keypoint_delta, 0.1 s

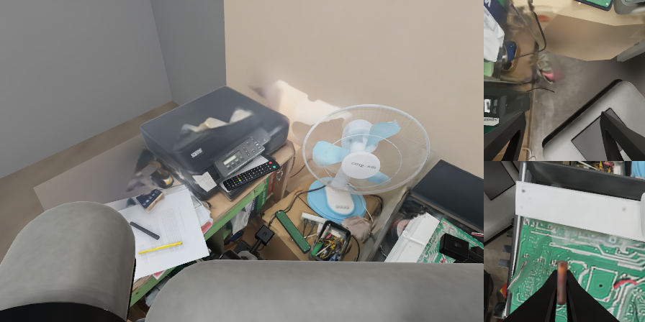R 489 588 179, -28 94 22, 56 -3 83, 7. L 56 762 286, 31 87 39, 76 1 -65, 66. Base. Camera 769, 1 73 68, 100 -2 0

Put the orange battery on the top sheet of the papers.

R484500514497498504489498496 L500500500503500497496500503 B500500500
